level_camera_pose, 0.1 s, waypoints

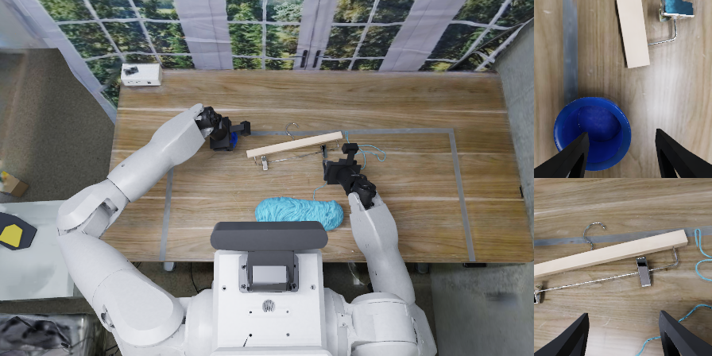R 230 1238 444, -27 66 70, 96 26 12, 55. L -116 1282 532, 28 96 4, 6 2 -100, 54. Camera 1371, 1 95 30, 100 -1 0
R557810361473566570596526512055 L471820383528596504506502400054

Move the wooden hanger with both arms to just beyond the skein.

R562811373464570561592517534056 L479820382531595503507501400056
